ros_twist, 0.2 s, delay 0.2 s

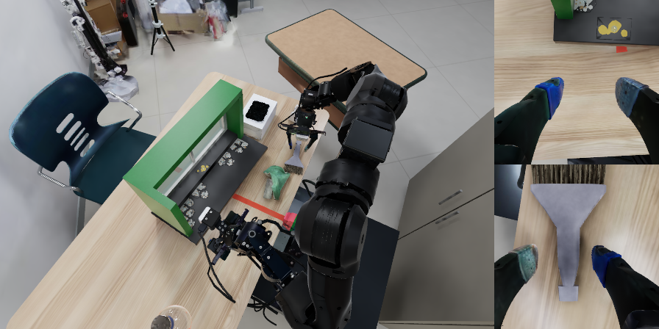R 143 -272 30, -11 48 -87, 98 21 0, 47. L 236 172 133, 56 -5 -83, -8 -100 0, 47. Camera 66 328 902, 22 -45 -87, -90 -44 0

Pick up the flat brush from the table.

right_twist: {linear: {x: 0.000, y: 0.008, z: -0.008}, angular: {x: 0.00, y: -0.02, z: -0.01}}
right_gripper: {position: 0.005}
left_twist: {linear: {x: 0.000, y: 0.000, z: 0.000}, angular: {x: 0.00, y: 0.00, z: 0.00}}
left_gripper: {position: 0.046}
